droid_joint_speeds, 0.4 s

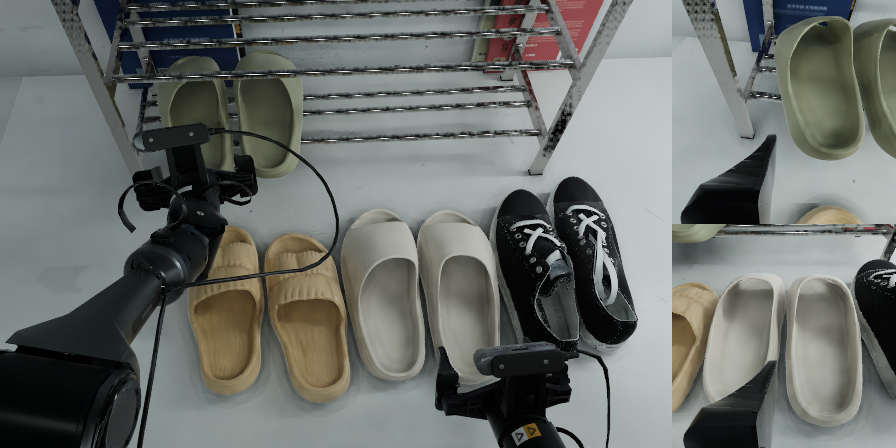R joints 76 97 -26 83 -59 -24, 241 -93 87, 88 6 -48, 6 -100 -1, 100. L joints -11 104 -62 -74 -18 61, 500 266 139, 83 14 -54, 15 -99 -1, 100. Camera 4 101 777, 53 -2 -85, -5 -100 0

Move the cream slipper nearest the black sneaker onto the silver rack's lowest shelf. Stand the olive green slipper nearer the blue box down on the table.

[0.00, 0.03, -0.01, -0.01, -0.02, -0.02, 0.00, 0.00, 0.00, 0.00, 0.00, 0.00, 0.00, 0.00]
